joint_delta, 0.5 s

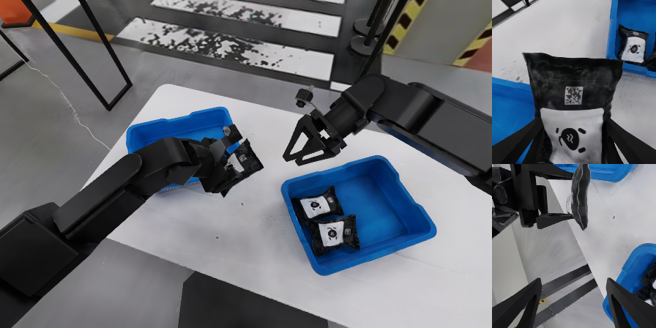R joints -43 40 59 -101 -109 -15 73, 447 -76 221, -36 70 -61, 31 -53 -79, 67. L joints 18 -31 -43 106 38 -18 -55, 469 54 140, 30 -60 -74, -89 -46 1, 57. Torso joints 41. Base. Camera 217 24 600, 50 0 -87, 0 -100 0

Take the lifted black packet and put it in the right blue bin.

R440435543531509462496501 L417524508574433558554473 B500500502
